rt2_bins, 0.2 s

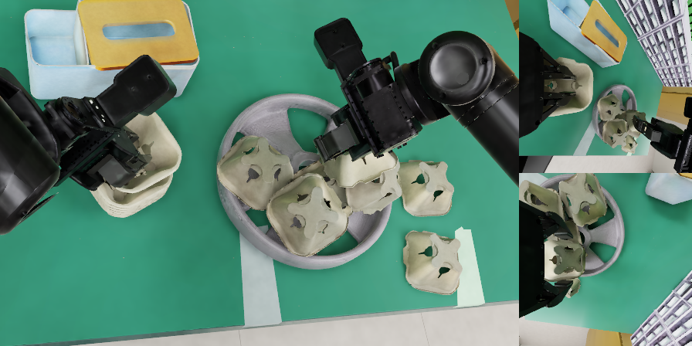R 549 -266 133, 28 -33 -90, 30 -86 41, 85. L 522 55 121, 34 -58 -74, -87 -50 0, 26. Camera 149 203 887, 39 -35 -85, -13 -93 33

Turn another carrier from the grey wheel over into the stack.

0 128 125 123 126 128 129 139 128 128 108 128 129 127 148
